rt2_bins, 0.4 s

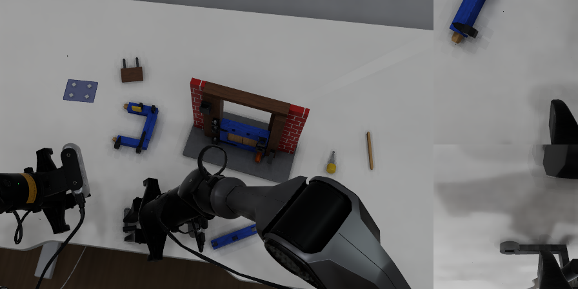R 183 163 24, -16 61 -77, -97 -24 0, 29. L 234 263 65, 35 -35 -87, -89 -40 -20, 19. Camera 5 -17 886, 39 5 -92, 13 -99 0

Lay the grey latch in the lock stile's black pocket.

0 128 128 128 128 128 129 255 128 128 128 128 128 128 206
